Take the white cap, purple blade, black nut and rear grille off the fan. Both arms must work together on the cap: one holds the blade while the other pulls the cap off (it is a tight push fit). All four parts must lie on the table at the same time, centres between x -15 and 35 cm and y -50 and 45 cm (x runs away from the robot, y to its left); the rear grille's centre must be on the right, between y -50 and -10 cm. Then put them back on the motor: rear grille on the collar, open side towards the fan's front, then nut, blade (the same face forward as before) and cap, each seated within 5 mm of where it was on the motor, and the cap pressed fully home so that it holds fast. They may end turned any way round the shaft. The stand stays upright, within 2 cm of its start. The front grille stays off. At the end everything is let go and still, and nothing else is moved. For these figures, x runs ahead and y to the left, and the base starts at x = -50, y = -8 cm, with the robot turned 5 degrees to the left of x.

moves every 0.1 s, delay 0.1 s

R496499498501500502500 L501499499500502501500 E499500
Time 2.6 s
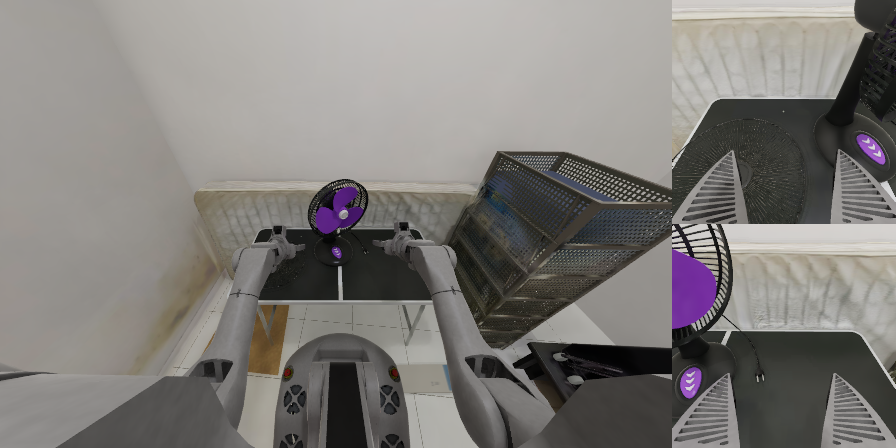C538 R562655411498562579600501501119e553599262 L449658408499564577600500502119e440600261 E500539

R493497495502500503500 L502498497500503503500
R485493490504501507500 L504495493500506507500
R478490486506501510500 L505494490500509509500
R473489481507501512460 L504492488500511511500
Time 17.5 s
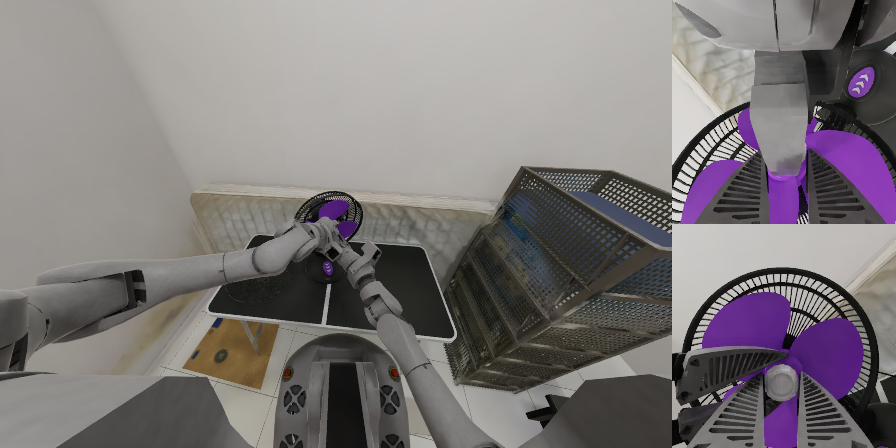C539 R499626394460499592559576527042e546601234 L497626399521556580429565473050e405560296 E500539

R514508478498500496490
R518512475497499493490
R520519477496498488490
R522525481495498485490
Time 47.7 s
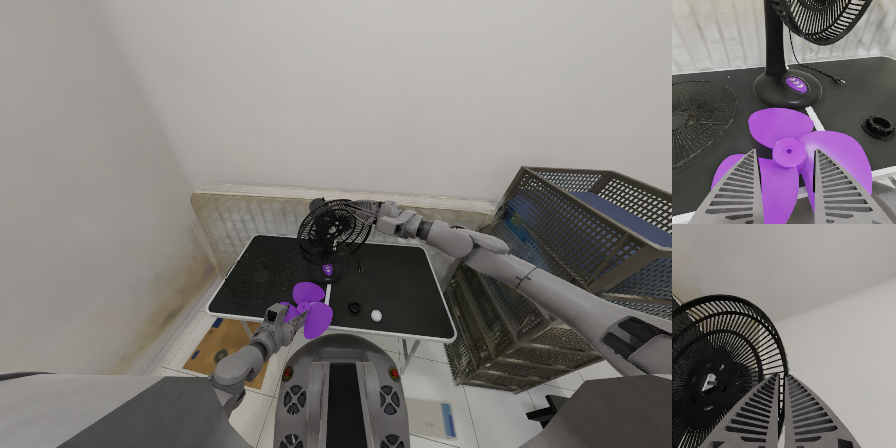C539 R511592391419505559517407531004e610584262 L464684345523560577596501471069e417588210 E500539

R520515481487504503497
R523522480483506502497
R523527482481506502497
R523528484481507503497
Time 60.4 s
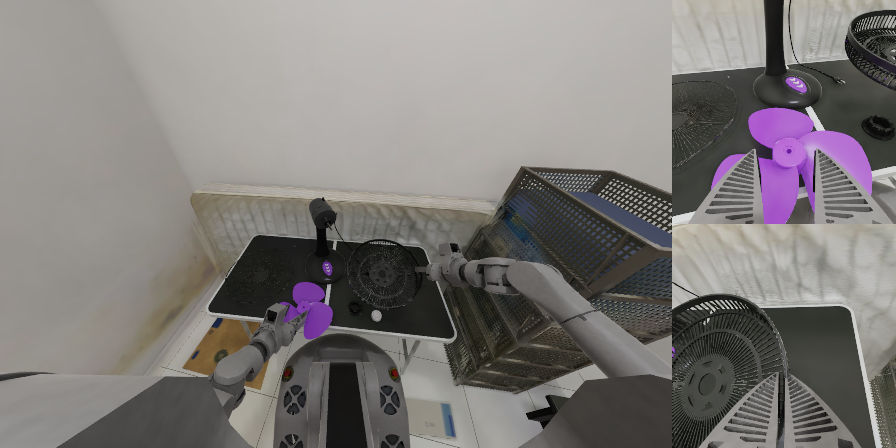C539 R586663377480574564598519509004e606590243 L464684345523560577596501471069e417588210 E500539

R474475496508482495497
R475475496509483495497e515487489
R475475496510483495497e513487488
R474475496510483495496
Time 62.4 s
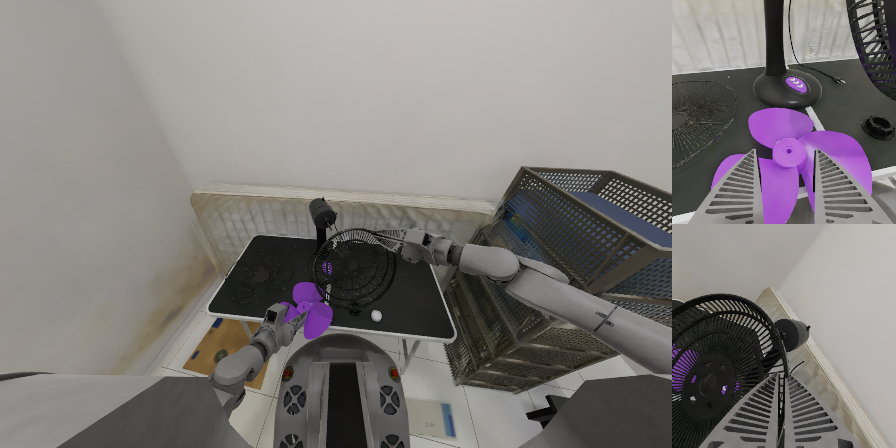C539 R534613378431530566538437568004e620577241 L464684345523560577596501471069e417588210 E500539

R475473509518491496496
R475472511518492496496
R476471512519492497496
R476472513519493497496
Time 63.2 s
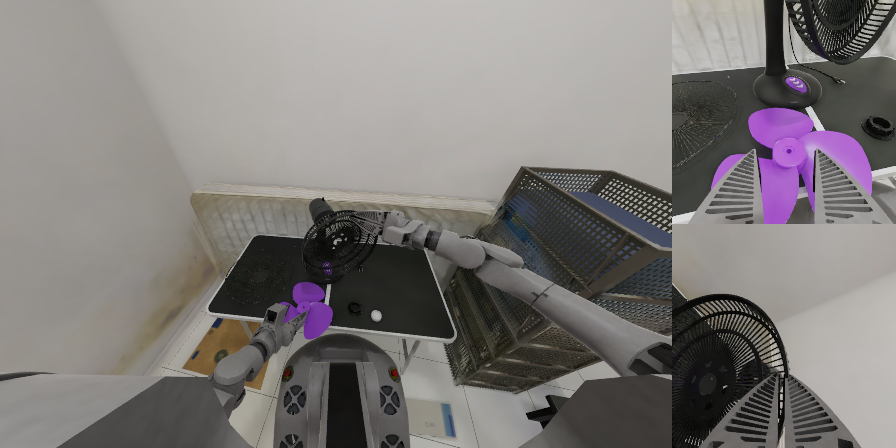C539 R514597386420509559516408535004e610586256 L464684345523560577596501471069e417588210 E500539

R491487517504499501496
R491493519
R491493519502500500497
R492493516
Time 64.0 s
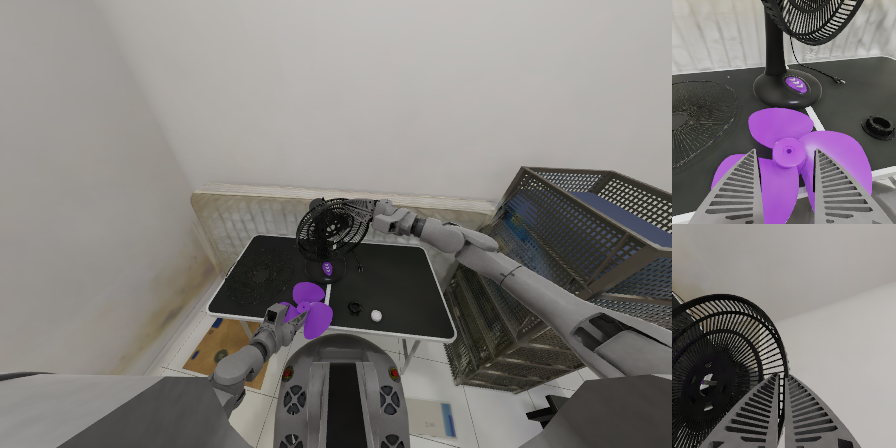C539 R508593396419505558515406529004e602588267 L464684345523560577596501471069e417588210 E500539

R497498507
R497498506
R498498506
R498499505
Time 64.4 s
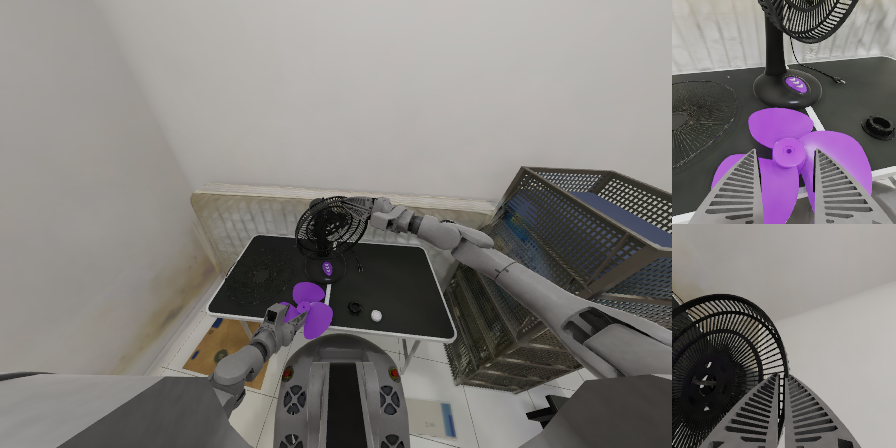C539 R507592399419505558515406529004e601588270 L464684345523560577596501471069e417588210 E500539

R498499504
R498499503
R499499502
hold
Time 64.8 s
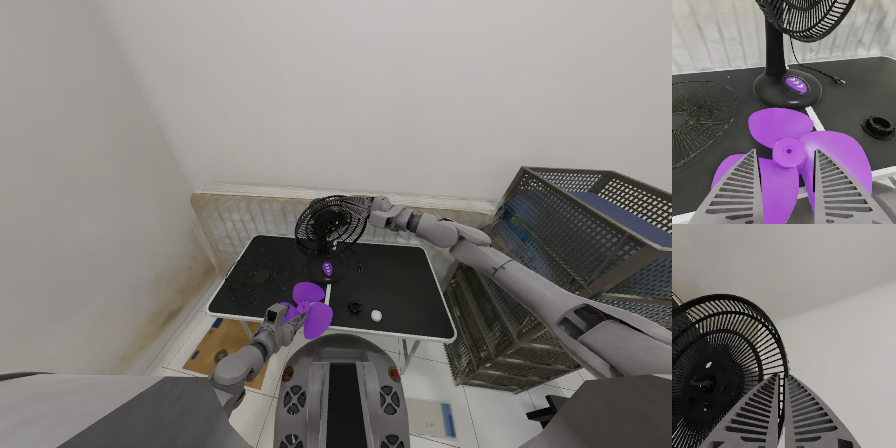C539 R506592400419505558515406529004e600588271 L464684345523560577596501471069e417588210 E500539

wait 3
R499500501
hold
R499500501
R498501502
R497501503
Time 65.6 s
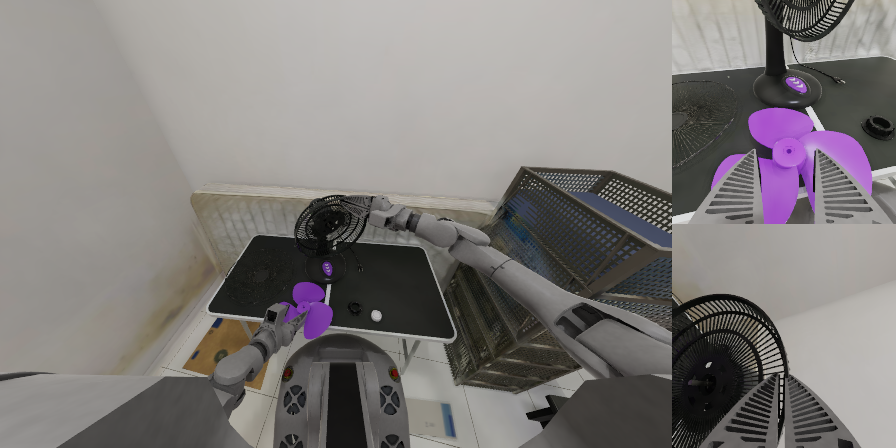C539 R506592401419505558515406529004e599588272 L464684345523560577596501471069e417588210 E500539

R497500505
R498499506
R498499505
R498499505
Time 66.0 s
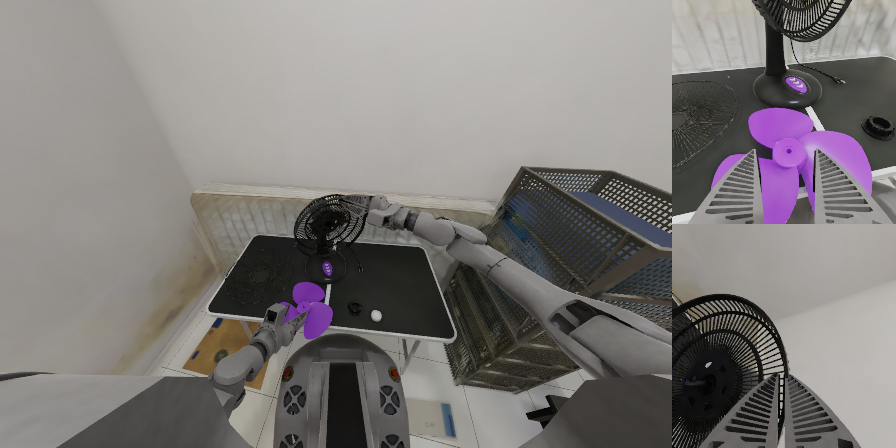C539 R505592402419505558515406529004e598588273 L464684345523560577596501471069e417588210 E500539

R497499505
R498499504
R499499502
R499500502
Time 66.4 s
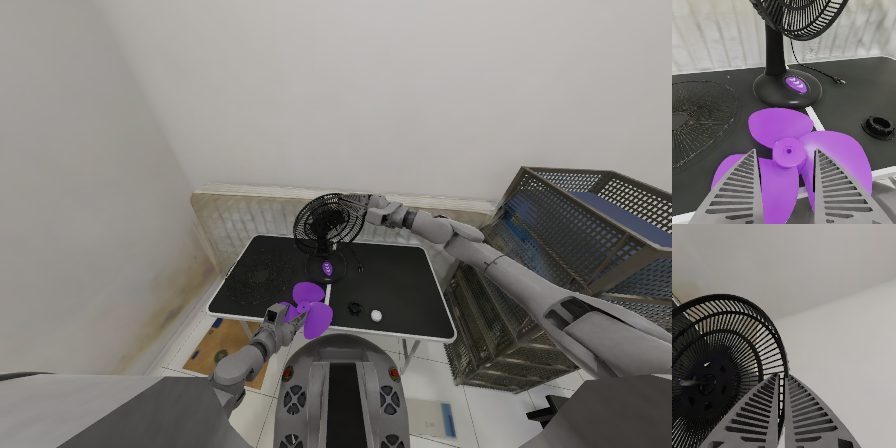C539 R504592404419505558515406529004e597588275 L464684345523560577596501471069e417588210 E500539

hold
hold
hold
hold
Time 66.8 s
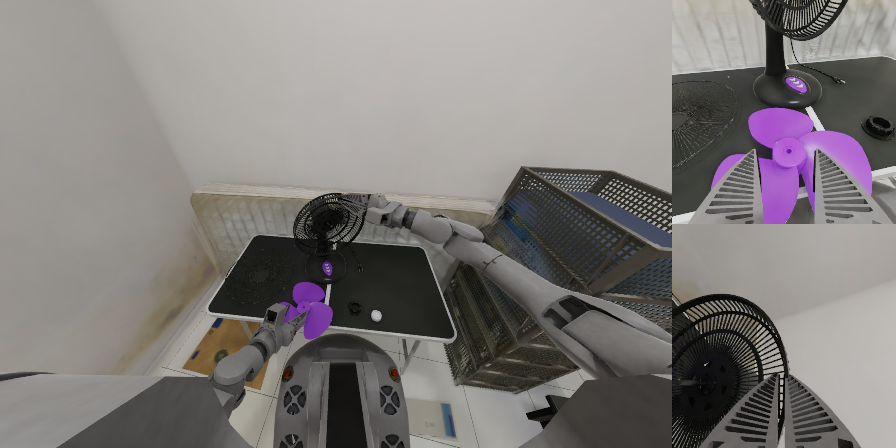C539 R504592404419505558515406529004e597588275 L464684345523560577596501471069e417588210 E500539

R499500501
R499500502
R498499504
R498499505
R498500506
R498500506
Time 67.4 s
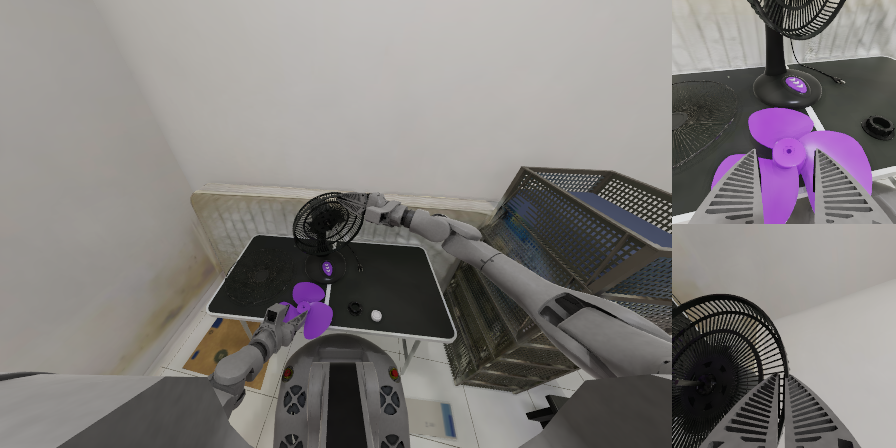C539 R503592406419505558515406529004e596588276 L464684345523560577596501471069e417588210 E500539

R497499506
R497500505
R498501505
R499500504
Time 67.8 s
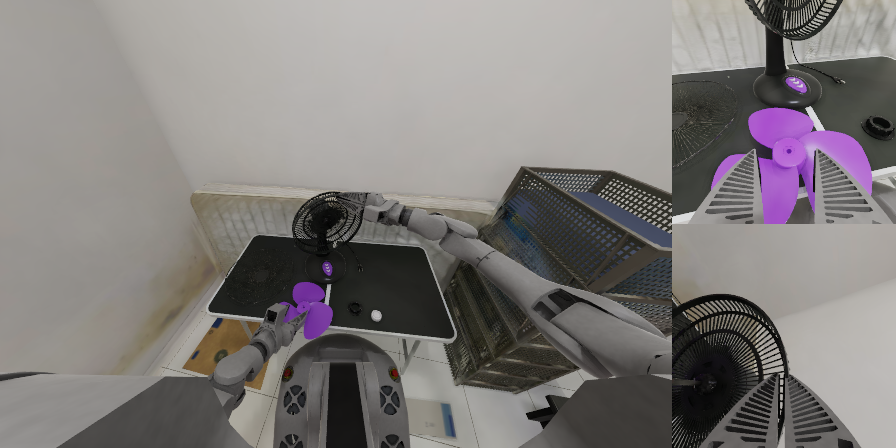C539 R502592408419505558515406529004e594588278 L464684345523560577596501471069e417588210 E500539

R499500503
R500501502501500500540
R500501502501500500540
R500501501500500500535
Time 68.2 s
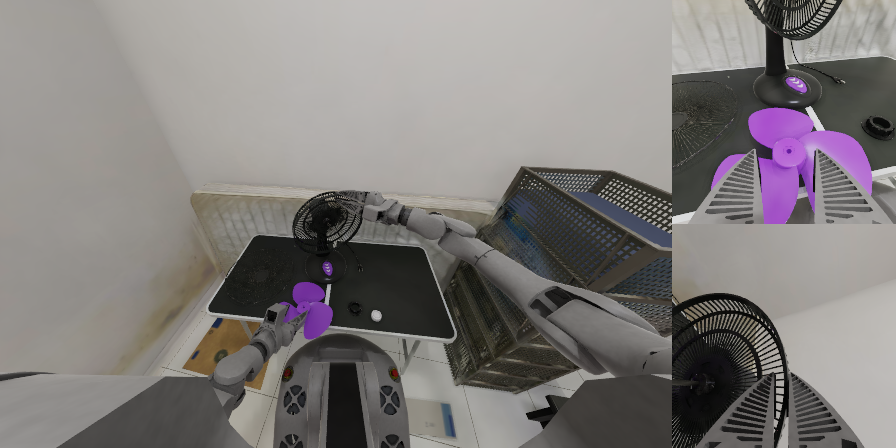C539 R502592408419504558515405528026e593587279 L464684345523560577596501471069e417588210 E500539

R500500500500500500512
R500500500500500500505
hold
hold
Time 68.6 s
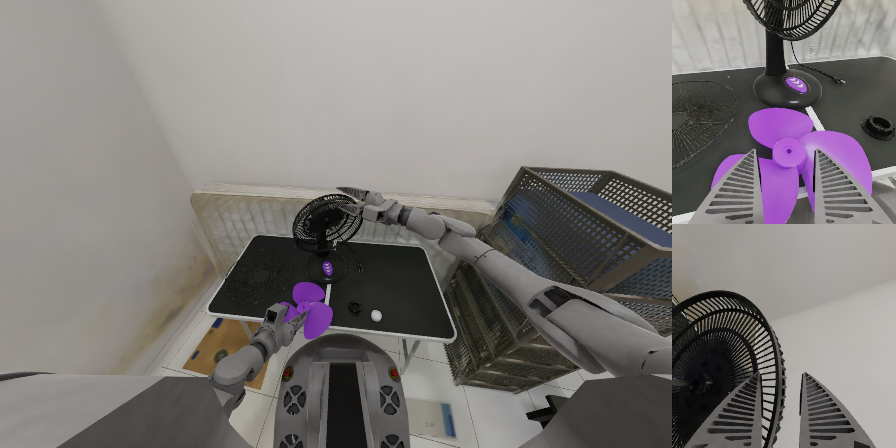C539 R502592409419504558515405528049e594587279 L464684345523560577596501471069e417588210 E500539

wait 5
R503501499
R506501497
R512501492
R517501487
R524506481498500500500
R527510476497500499500
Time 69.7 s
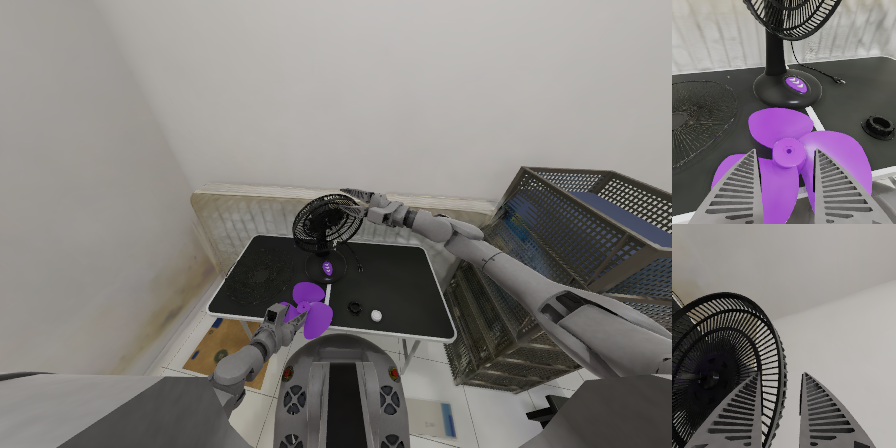C539 R507593405419504558515405529049e597587276 L464684345523560577596501471069e417588210 E500539

R518509484
R513514482495499499500
R515517477492499499500
R515518478492500498500
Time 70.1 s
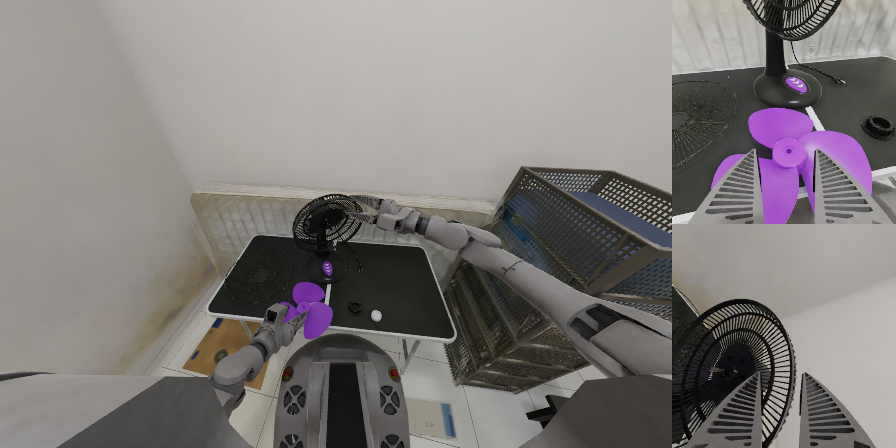C539 R513596398418508557514407534049e603586269 L464684345523560577596501471069e417588210 E500539

R513523480490500497500
R511527478488500496500
R511526478489500496500
R510528479488500497522
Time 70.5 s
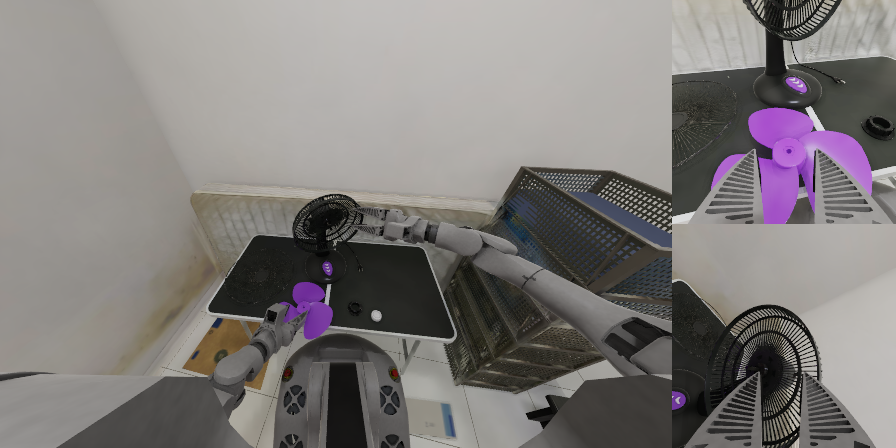C539 R518605389418519554511413547049e610584263 L464684345523560577596501471069e417588210 E500539

R509531479486501496522
R507528482488501496512
R506529483488501496500
R506532484486502496500
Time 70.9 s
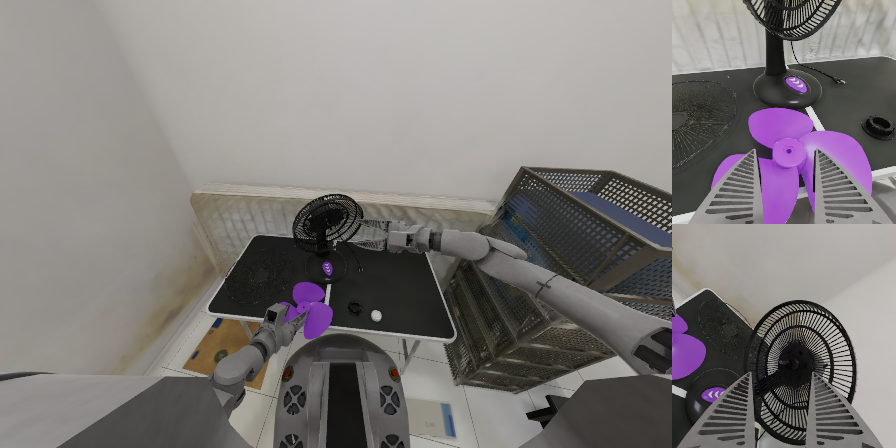C539 R520616381420532550507422562070e614582258 L464684345523560577596501471069e417588210 E500539

R504529485488502496500
R502531485488502496500
R502535485486502496500
R502530488488502497500
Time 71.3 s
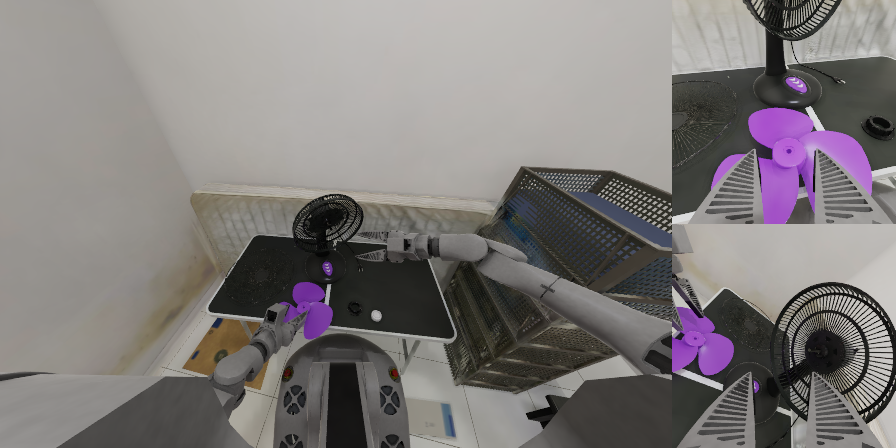C539 R521629375423545546505434575070e615581256 L464684345523560577596501471069e417588210 E500539

R500528490489502496500
R498531489487503496500
R498526492489503497500
R498526493489503496500
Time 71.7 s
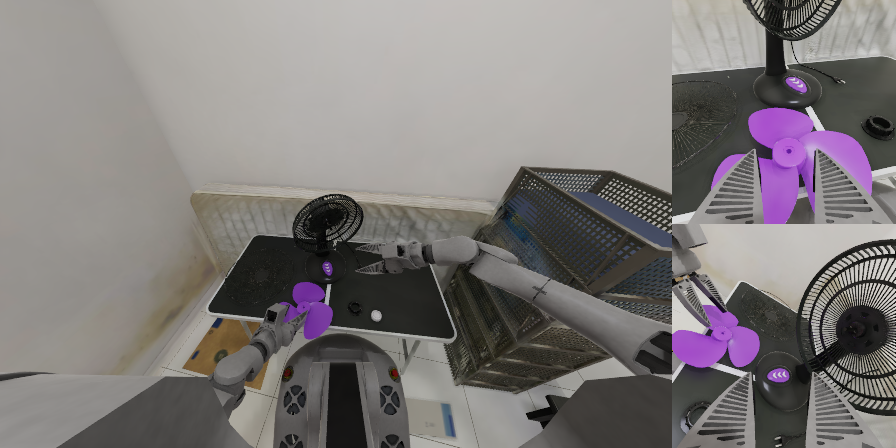C539 R522642370428557539505448585070e613582257 L464684345523560577596501471069e417588210 E500539

R497531492487504495500
R497526495489503496500
R497526495490504496500
R499531495489505494500
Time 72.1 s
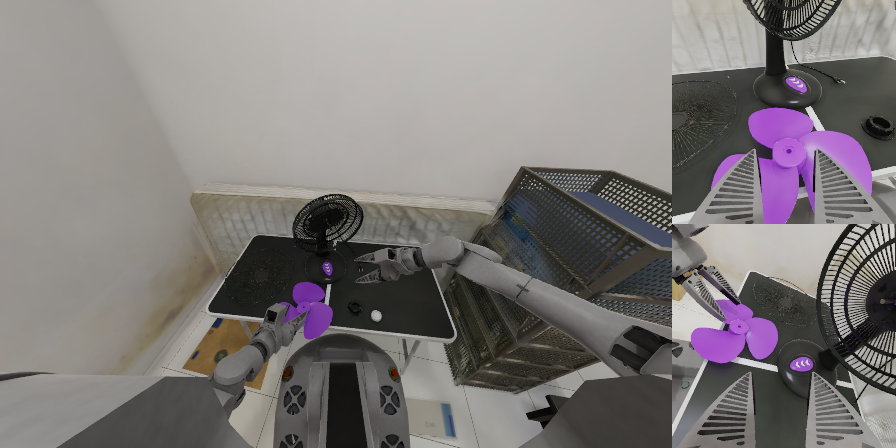C539 R521654366433567532506462592070e610585260 L464684345523560577596501471069e417588210 E500539

R498528494490504495500
R498526496490504495500
R499532494489505494500
R499527496491505495500
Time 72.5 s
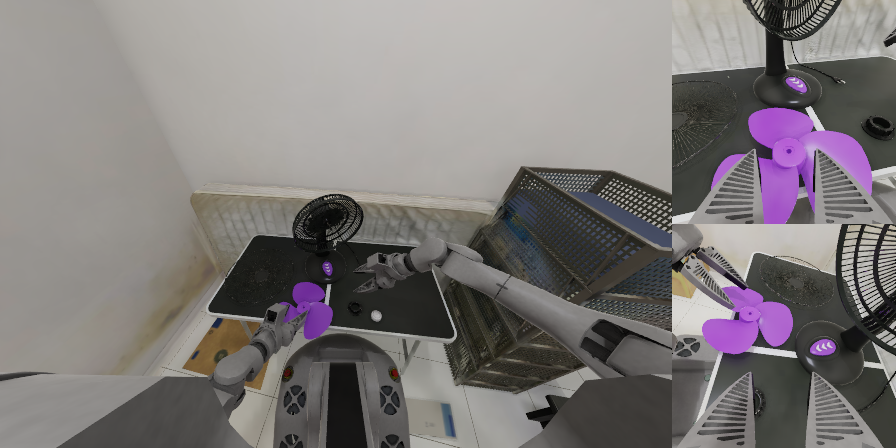C539 R521667362441577524509477597070e605588264 L464684345523560577596501471069e417588210 E500539

R499526495491505495500
R499528494490505494500
R499525495491505494500
R499513499495503497500
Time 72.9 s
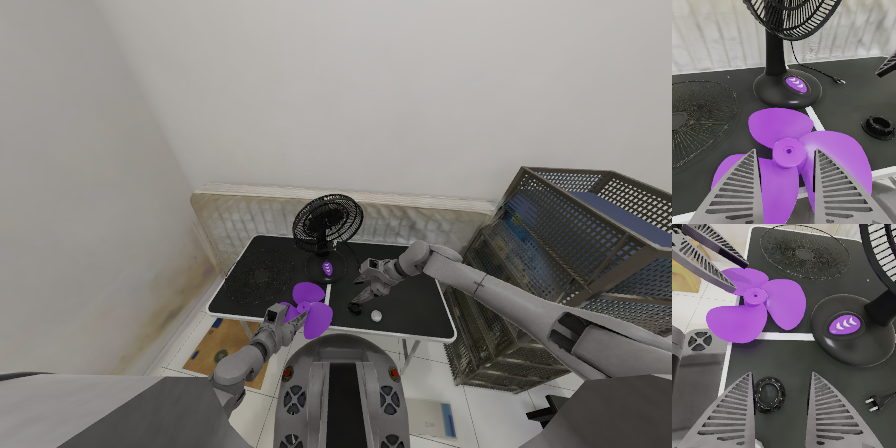C539 R521679359448584517514489598070e598590268 L464684345523560577596501471069e417588210 E500539

R499511499496503498500
R500513497496503497500
R500513496496502497500
R500510498497502497500
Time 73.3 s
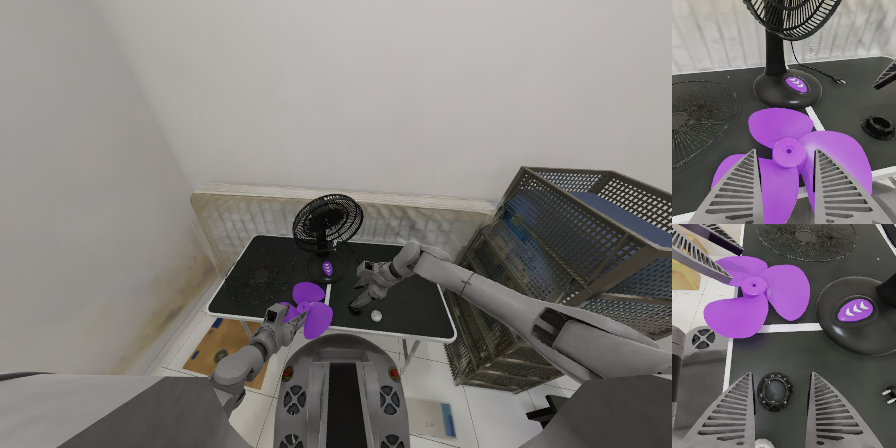C539 R520684357452587513518495598070e594591270 L464684345523560577596501471069e417588210 E500539

R500508499497502498500
R500506499
R500505500499501499500
R500505499498501498500
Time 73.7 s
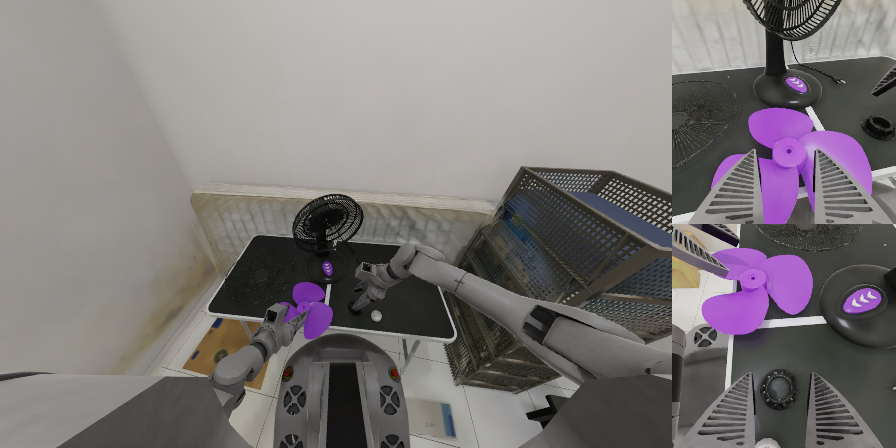C539 R521687356455588511520498598070e592592272 L464684345523560577596501471069e417588210 E500539

R500505499
R500504500499501499500
R501504500
R501503500
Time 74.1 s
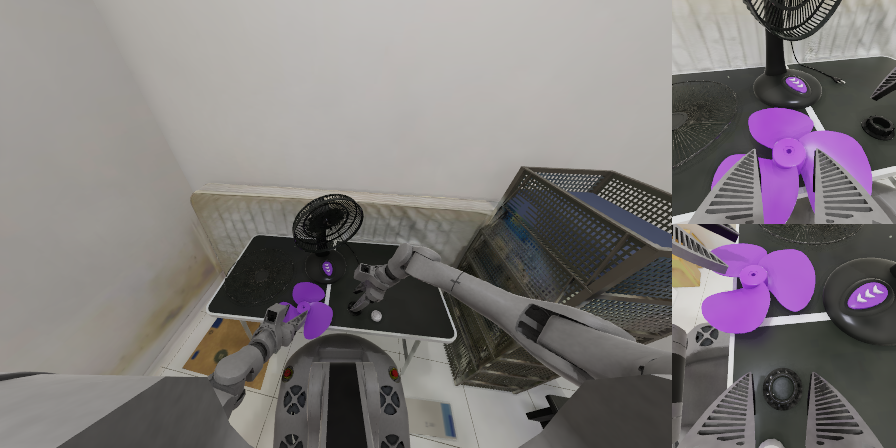C539 R520689355456589509521500598070e591592273 L464684345523560577596501471069e417588210 E500539

hold
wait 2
R501504501
R502507501
R502513500499500499500
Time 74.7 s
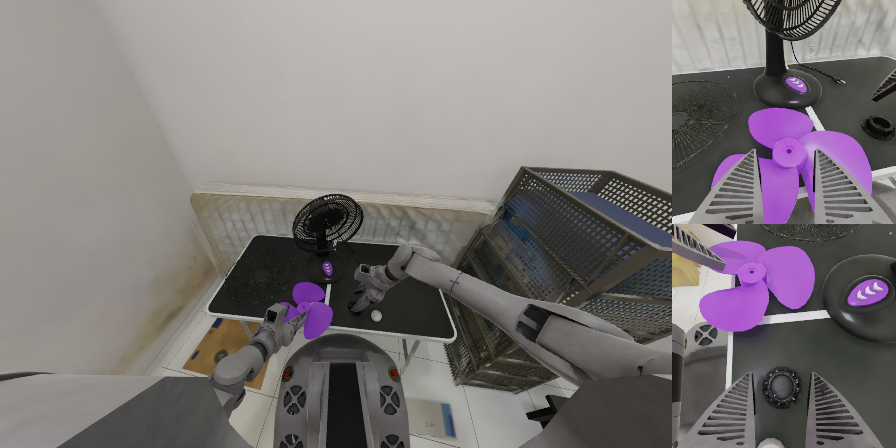C539 R521690356456589510522500598070e590592273 L464684345523560577596501471069e417588210 E500539

R502516500
R500511503
R500509503
R500508502
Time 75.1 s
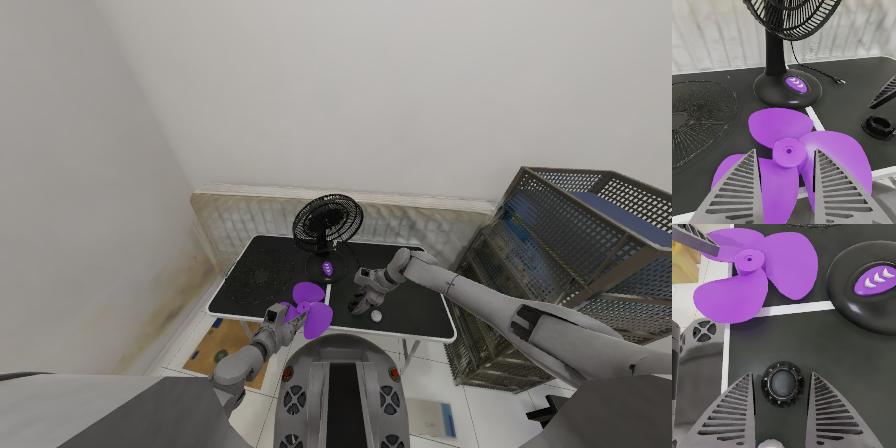C539 R522695355457590509522501598070e588593273 L464684345523560577596501471069e417588210 E500539

R500508501
R499506501
R499505501
R500504502
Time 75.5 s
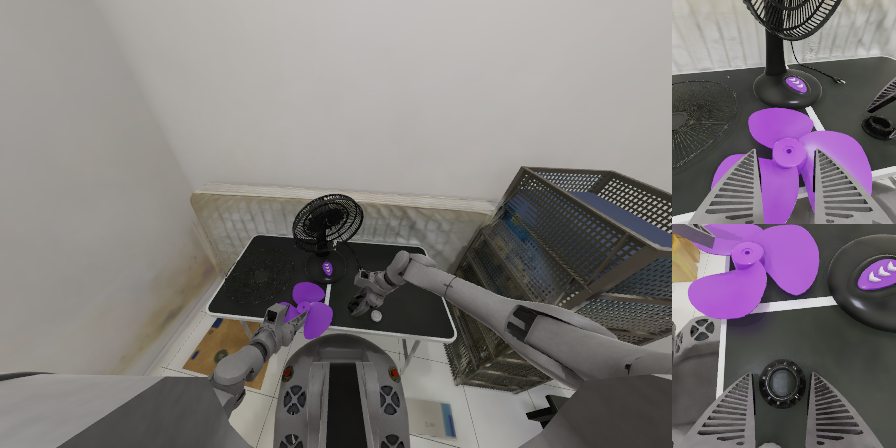C539 R522698355457590509522501598070e587593273 L464684345523560577596501471069e417588210 E500539

R500504502
R499504502
R499503501
R499501502501500500495
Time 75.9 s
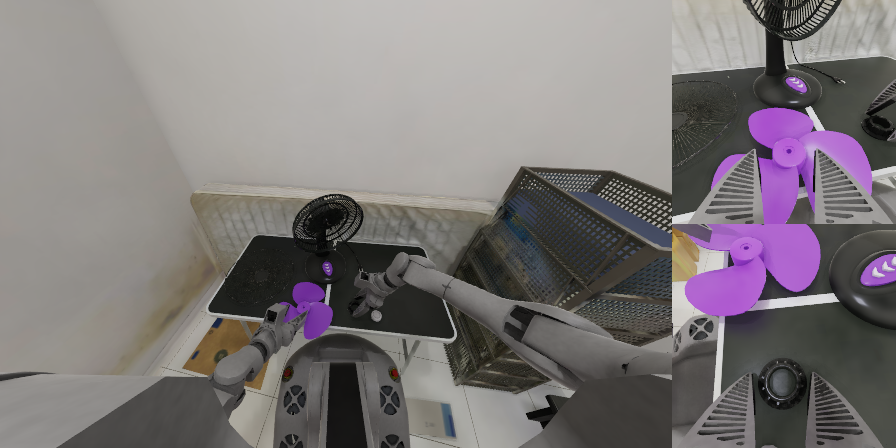C539 R522700355457590509522501598070e586594273 L464684345523560577596501471069e417588210 E500539

R500500502501500500495
R499500501500500500490
R499500500500500500490
R499500500500500500490
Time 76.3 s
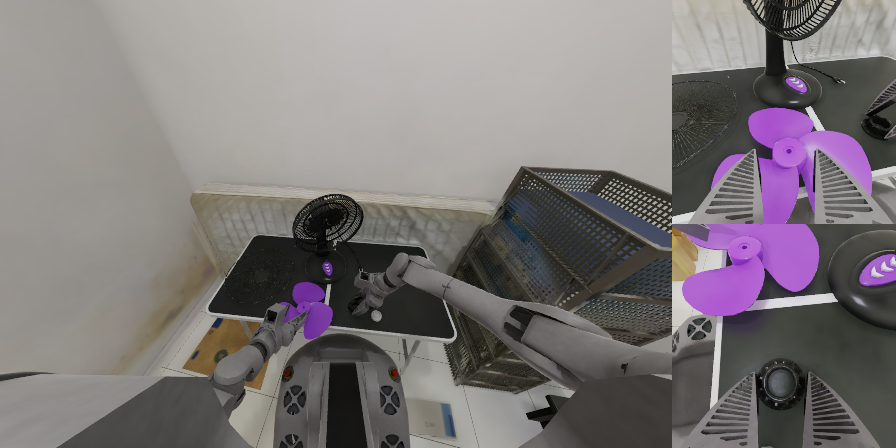C539 R522701356457590509522500598059e586594273 L464684345523560577596501471069e417588210 E500539

R500500500500500500490
R500500500500500500495
R500500500500500500495
R500500500500500500495
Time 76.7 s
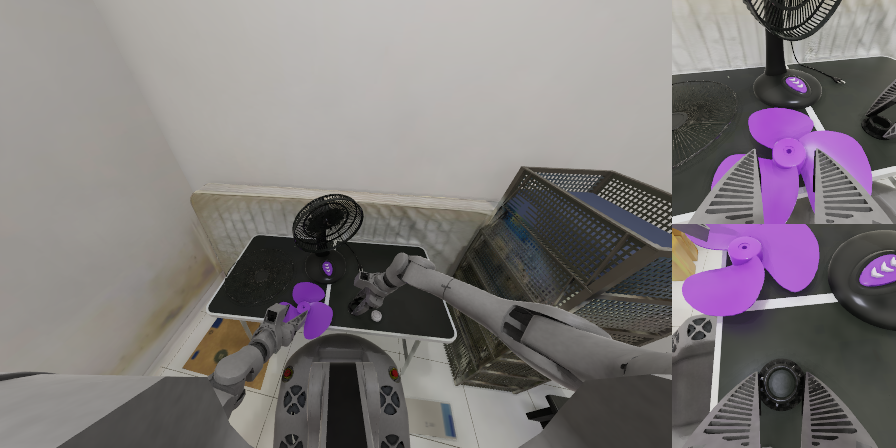C539 R522701356457590509522500598055e586594273 L464684345523560577596501471069e417588210 E500539

R500500500500500500505
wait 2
R500496500
R500492500
R501485501502498501500
R500480504504497502500
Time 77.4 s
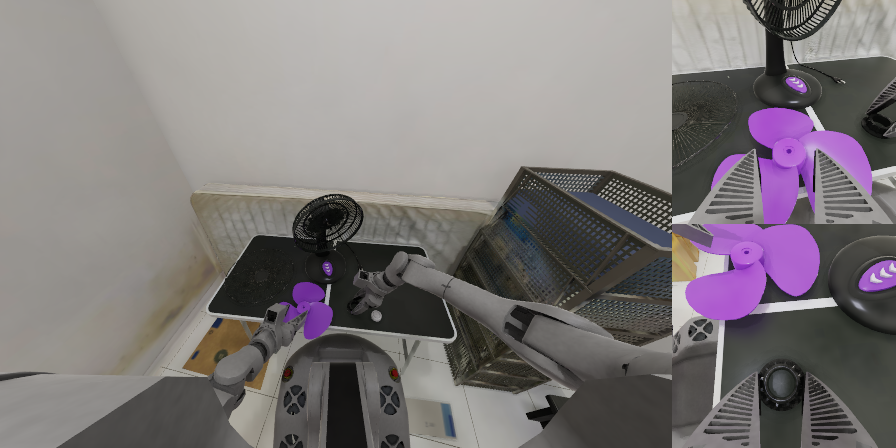C539 R521698356457590510521500598055e587593273 L464684345523560577596501471069e417588210 E500539

R498475507508495504500
R496473508511492505500
R496474509514491506500
R496475511516490506500
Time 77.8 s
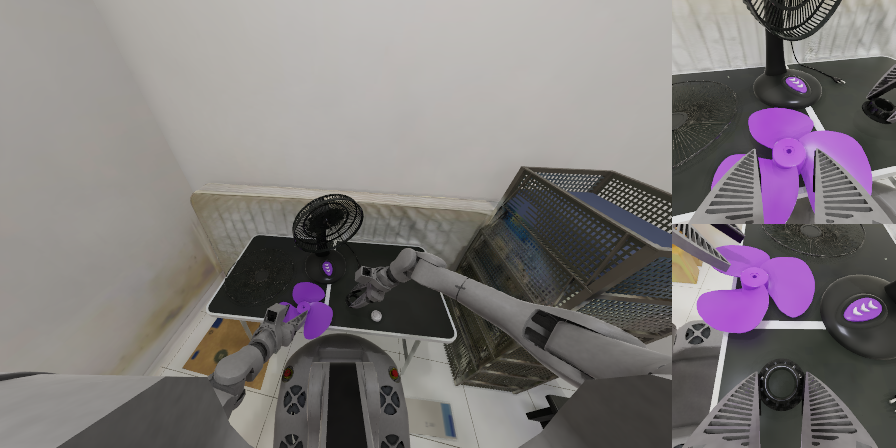C539 R519688359451585516513488598055e593592269 L464684345523560577596501471069e417588210 E500539

R496476510517490506500
R495475510517490505500 L501500501499500500500
R495475509517491505500 L501500503497500501500
R495474509518491505500 L502499506495500501500
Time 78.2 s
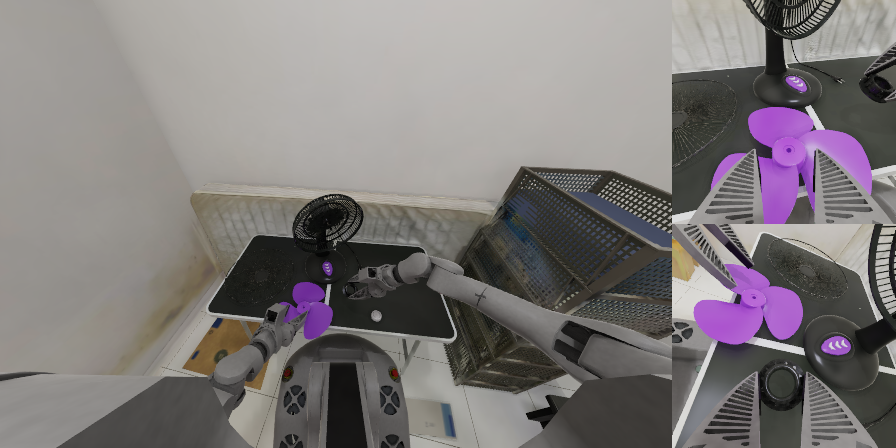C539 R516678364441576528501466594055e600590264 L464684345523561576596501471069e417589210 E500539

R496475509518492504500 L502498508495500501500
R495474509518492503500 L502498510494500501500
R495474510518493503500 L503498510494500502500
R494474510519493503500 L503497510494500502500
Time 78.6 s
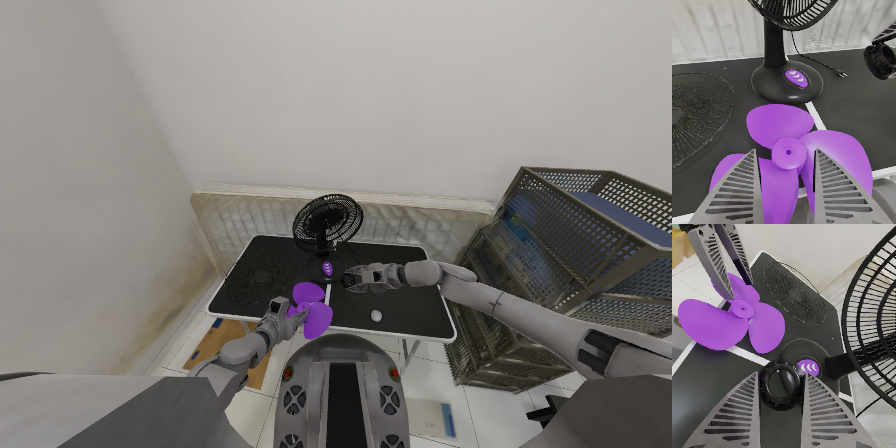C539 R513667368433563539493442581055e605589260 L464684347522567571596500471069e417590214 E500539

R495474510519494503500 L503498510494500502500
R495475510519494502500 L503498510494500502500
R495475512519495502500 L503497510495500501500
R495475512519496502500 L503497509496500501500
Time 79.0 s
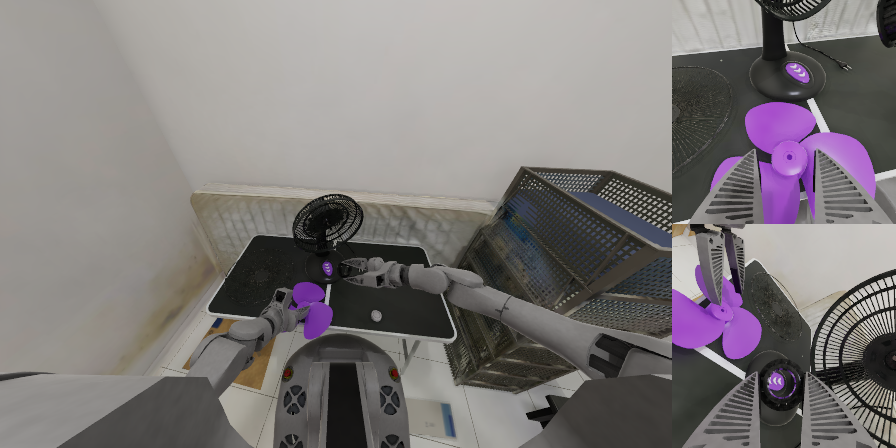C539 R510656373427548549489422561055e606588258 L465684350520573565596500470069e418593221 E500539

R494476512519497501500 L503498506497500501500
R492475512519497501500 L502498505
R491474514519497501500 L501498503
R491475515519498501500
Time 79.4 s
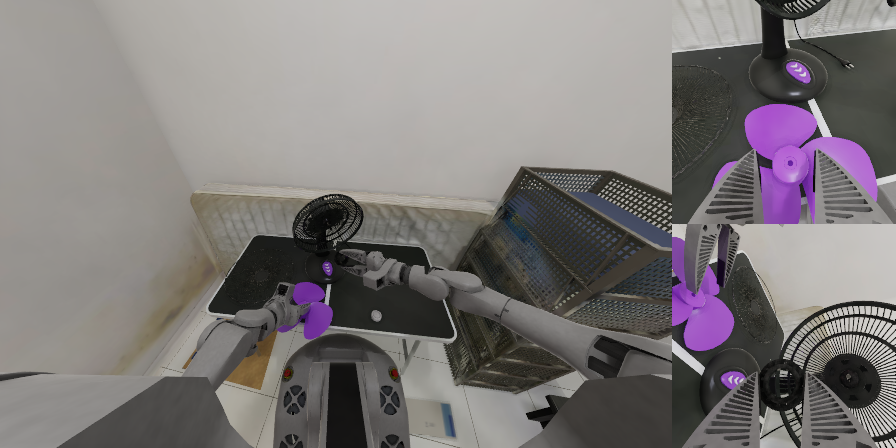C539 R507645378424533557488408536055e605589258 L466684352519576563596500470069e419595225 E500539

R490474517520499500500
R490474518520500500500
R489474521519501500500
R489475523519501500500
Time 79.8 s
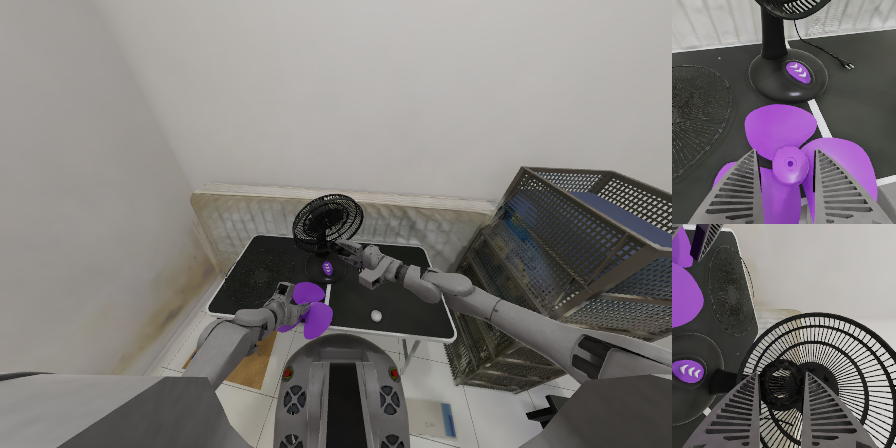C539 R503635384423516562487401509055e601591260 L466684352519576562596500470069e419595225 E500539

R488478527515501500500
R489483528511502500500
R492487521507501500500
R493493518503501500500
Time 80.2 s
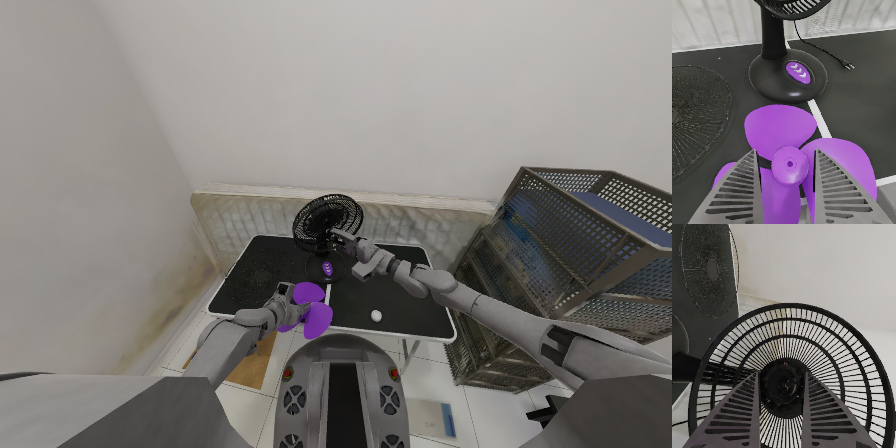C539 R498628393424504565486401490055e595593265 L466683352519576562596500470069e419595225 E500539

R493496518
R493496516
R494497513
R496499509
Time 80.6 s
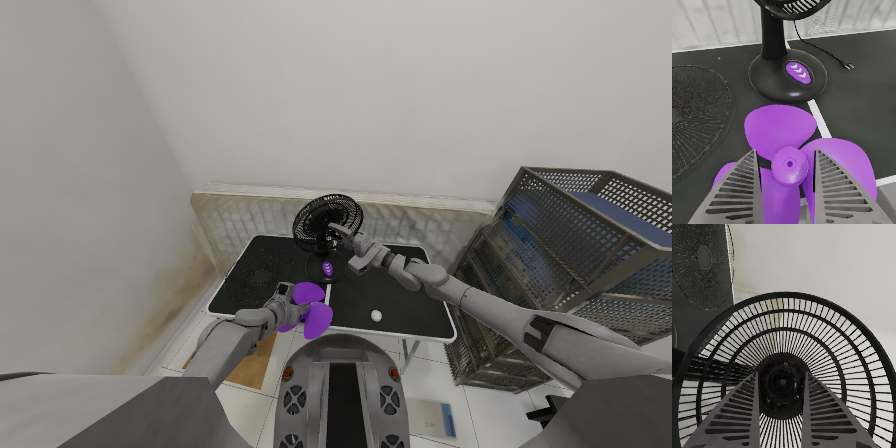C539 R496626399425503566486402489055e591593269 L466683352519576562596500470069e419595225 E500539

R496500507
R497500506
R497499506
R497499506
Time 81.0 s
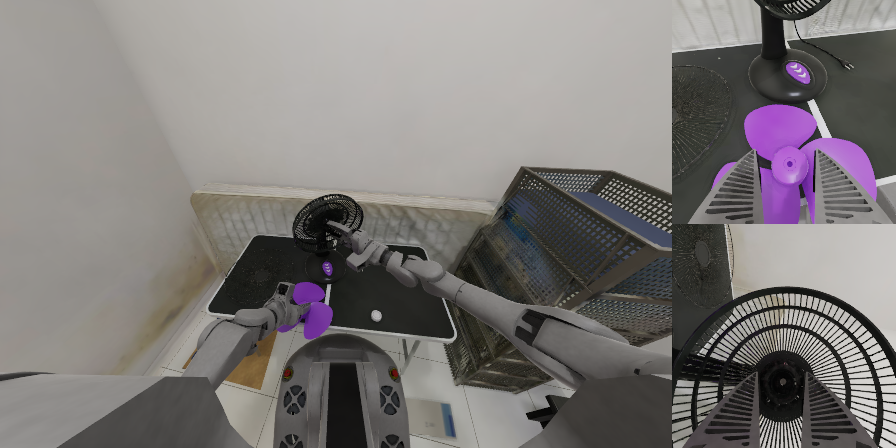C539 R495626402425503566486402489055e589593272 L466683352519576562596500470069e419595225 E500539

R497499505
R497499504
R497499503
R498499503
